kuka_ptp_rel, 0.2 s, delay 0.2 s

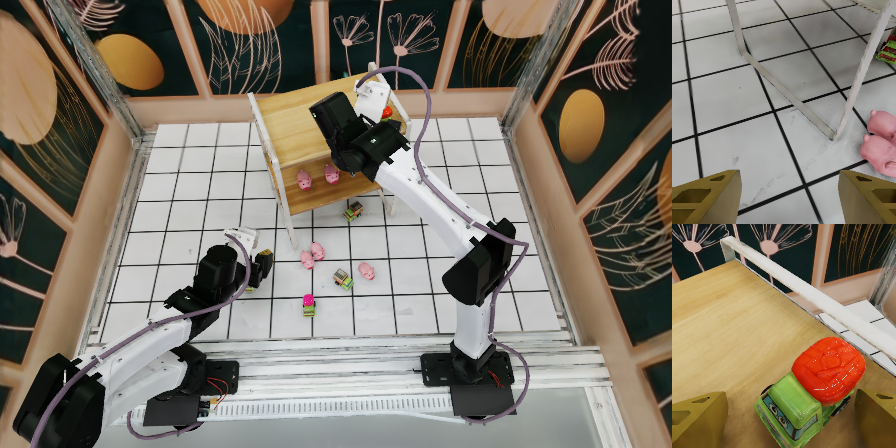R joints 43 108 117 -54 54 38, 432 -107 346, 84 -35 -42, -38 -93 1, 64. L joints -32 53 15 7 -9 -6, 265 166 109, 80 -32 -50, -37 -93 1, 49. Camera -178 -9 967, 51 -2 -86, -3 -100 0

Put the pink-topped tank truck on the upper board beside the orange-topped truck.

R: PTP_REL {A1 1.65, A2 -5.66, A3 -6.24, A4 5.06, A5 -3.33, A6 -5.45}
R: GRIP(65.2)
L: GRIP(49.4)
